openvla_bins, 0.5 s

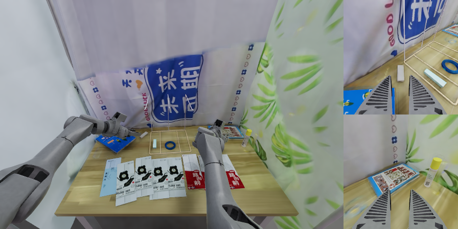R 310 136 850, 54 12 84, 77 33 -54, 50. L -229 118 899, 44 22 87, 81 31 -49, 46. Base. Camera 650, 0 -84 -54

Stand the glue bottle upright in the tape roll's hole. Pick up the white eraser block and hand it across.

207 125 113 139 188 157 89 128 128 128 128 128 128 102 128 128 128
